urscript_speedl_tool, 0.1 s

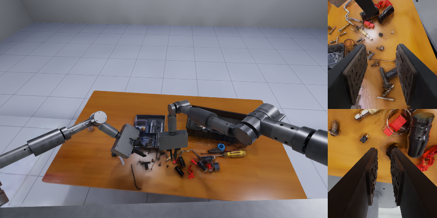R 46 819 369, 5 92 -39, 99 0 13, 13. L -108 759 374, 70 70 -16, -23 0 -97, 29. Base. Camera 896, -1 75 66, 100 1 0

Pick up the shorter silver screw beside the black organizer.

speedl(in_tool([0.000, 0.000, 0.000, 0.00, 0.00, 0.00]), a=5) # right
rq_move(212) # right
speedl(in_tool([0.000, 0.000, 0.000, 0.00, 0.00, 0.00]), a=5) # left
rq_move(163) # left
set_base([0.050, -0.001, 0.00])
